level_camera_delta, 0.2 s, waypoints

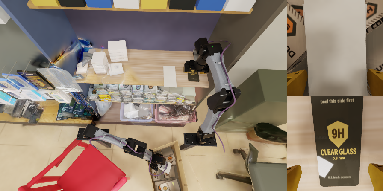R 322 727 550, 1 98 21, 100 0 -7, 88. L 134 1354 37, 38 90 -20, -43 -1 -90, 78. Camera 1464, 0 89 46, 100 0 0

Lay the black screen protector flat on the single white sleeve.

R500500500500500500501 L498508501501500501494
